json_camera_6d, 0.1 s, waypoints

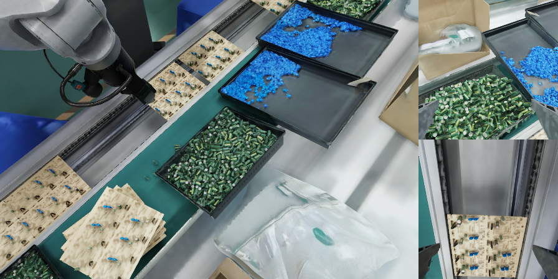R -155 -109 665, 19 26 95, -75 -59 31, 81. L 350 -558 778, 26 95 15, -95 28 -14, 83. Camera 622, 0 -46 -89
{"right": {"position": [-0.155, -0.109, 0.665], "rotation": [-0.640, 0.764, -0.081, -0.746, -0.592, 0.307], "gripper": 0.081}, "left": {"position": [0.350, -0.558, 0.778], "rotation": [0.181, 0.107, -0.978, -0.948, 0.283, -0.145], "gripper": 0.083}}

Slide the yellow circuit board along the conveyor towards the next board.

{"right": {"position": [-0.154, -0.109, 0.659], "rotation": [-0.643, 0.761, -0.085, -0.744, -0.594, 0.307], "gripper": 0.083}, "left": {"position": [0.350, -0.558, 0.778], "rotation": [0.181, 0.107, -0.978, -0.948, 0.283, -0.145], "gripper": 0.083}}
